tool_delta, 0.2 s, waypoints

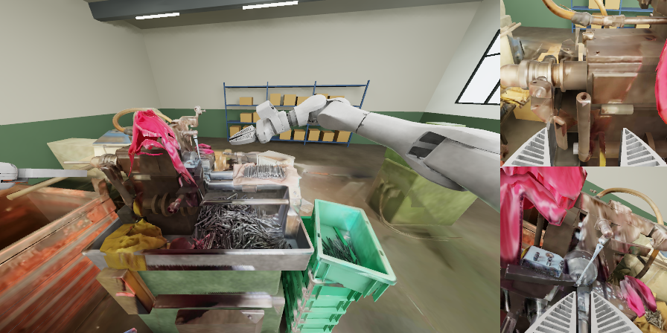R -73 170 593, -90 38 19, 1 -43 90, 12. L -546 205 365, 1 50 87, 100 0 -1, 74. Base. Camera 359, 0 45 89, 100 0 0

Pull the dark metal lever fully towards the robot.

R500500500500499501499 L500500500500500500501 B510499500
